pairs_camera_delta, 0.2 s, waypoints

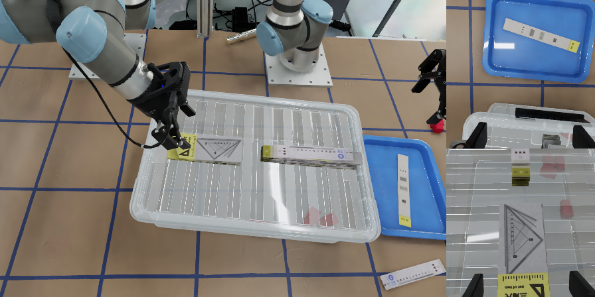R -77 -41 677, 47 46 75, -7 87 -49, 87. L 450 -94 650, -4 53 85, 1 85 -53, 88. Camera 830, 6 -49 -87

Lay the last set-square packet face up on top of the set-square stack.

R: position x=-1 y=-5 z=-9 rotation rx=-0.2 ry=+0.1 rz=-0.1 grip=+1 | L: position x=+0 y=+0 z=+0 grip=-1
